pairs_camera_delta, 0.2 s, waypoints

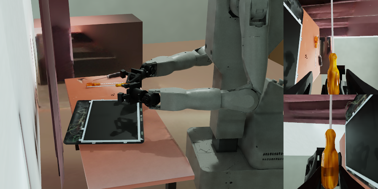R -74 -54 1921, -52 42 -74, -1 87 50, 24. L -92 -24 1859, -66 -22 72, -2 -95 -31, 48. Base. Camera 877, 0 -92 -39

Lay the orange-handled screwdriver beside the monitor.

R: position x=+0 y=+1 z=-4 rotation rx=-1.1 ry=+0.0 rz=+0.0 grip=-24 | L: position x=+0 y=+0 z=+0 rotation rx=-0.1 ry=-0.1 rz=+0.0 grip=+2 | base forward=+0 left=+0 turn_left=+0.0
